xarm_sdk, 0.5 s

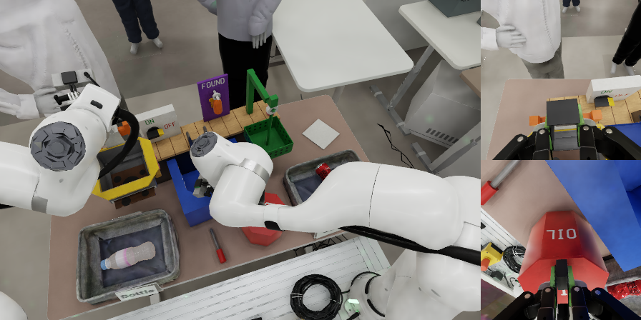R 350 -69 151, -14 -27 -95, 88 -47 0, 15. L 590 253 412, 73 7 -68, 10 -99 0, 27. Camera 53 45 988, 48 -15 -86, -29 -96 0
right.set_servo_cartesian([350.4, -69.3, 150.9, 179.9, 17.6, 61.6])
right.set_gripper_position(148)
left.set_servo_cartesian([589.7, 252.8, 411.9, 179.8, -47.3, 6.0])
left.set_gripper_position(266)

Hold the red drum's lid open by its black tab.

right.set_servo_cartesian([349.2, -71.5, 150.9, 180.1, 18.1, 63.5])
right.set_gripper_position(0)
left.set_servo_cartesian([589.0, 253.2, 411.9, 179.8, -47.6, 6.0])
left.set_gripper_position(441)
